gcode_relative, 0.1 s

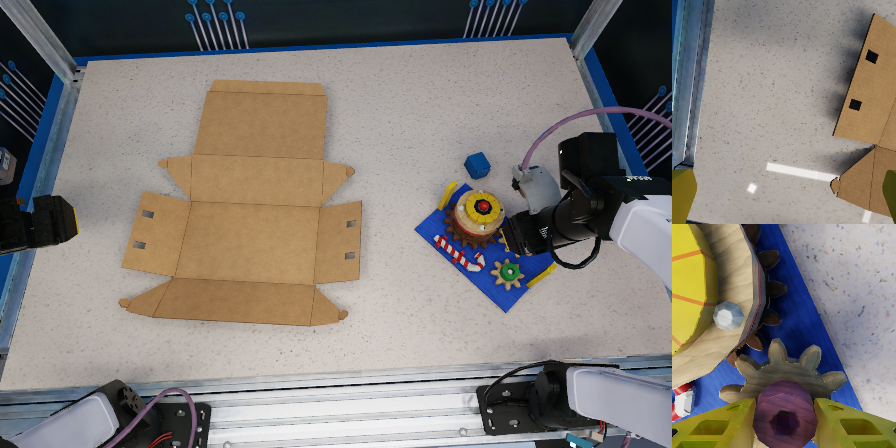R 260 -316 55, 26 5 -96, 24 -97 1, 28. L 246 416 191, 34 7 -94, 18 -98 -1, 93. Camera -1 6 696, 42 -1 -91, -5 -100 -1

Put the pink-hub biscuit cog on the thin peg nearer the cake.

T1 G91 G1 X0.0 Y0.0 Z0.0 A0.0 B0.0 C0.0 S23.1
T2 G91 G1 X0.0 Y0.0 Z0.0 A0.0 B0.0 C0.0 S93.0
